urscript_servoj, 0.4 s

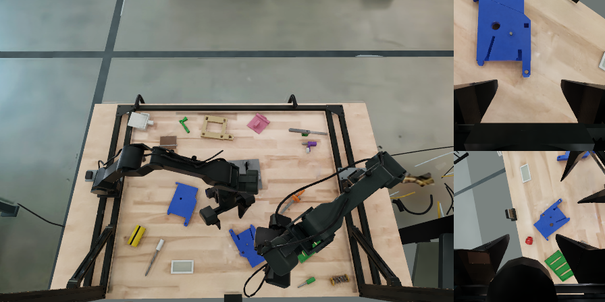R joints 35 107 99 -59 2 48, -250 -96 196, -19 35 -92, 95 -19 -27, 80. L joints -5 128 100 -54 32 -129, -133 9 78, -54 -9 -84, -46 86 20, 80. Camera -302 28 1027, 42 -1 -91, 0 -100 1
servoj([0.6146, 1.8629, 1.7350, -1.0342, 0.0399, 0.8452]) # right
rq_move(0) # right
servoj([-0.0804, 2.2306, 1.7531, -0.9400, 0.5557, -2.2588]) # left
rq_move(0) # left

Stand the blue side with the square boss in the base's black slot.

servoj([-0.0991, 2.2606, 1.7283, -0.8714, 0.5529, -2.2820]) # left
rq_move(155) # left
